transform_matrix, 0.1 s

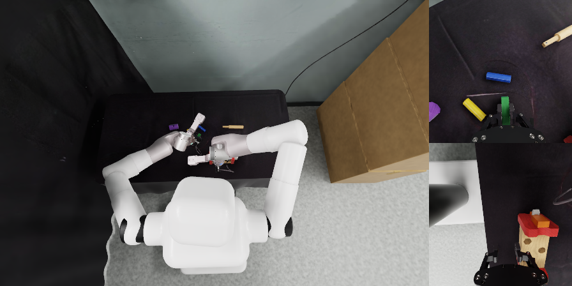R 286 -60 86, 1 2 -100, 100 -3 1, 33. L 487 50 30, 44 -25 -86, -51 -86 -1, 14. Camera 19 -23 1189, 35 -2 -94, -4 -100 1
right matrix: 0.025 1.000 0.009 0.286 1.000 -0.025 0.015 -0.060 0.016 0.008 -1.000 0.086; gripper: 0.033
left matrix: 0.741 -0.508 0.439 0.487 -0.444 -0.861 -0.248 0.050 0.504 -0.011 -0.864 0.030; gripper: 0.014

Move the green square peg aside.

right matrix: 0.025 1.000 0.008 0.286 1.000 -0.025 0.014 -0.060 0.015 0.007 -1.000 0.086; gripper: 0.034
left matrix: 0.743 -0.504 0.439 0.487 -0.440 -0.863 -0.246 0.049 0.503 -0.010 -0.864 0.023; gripper: 0.000
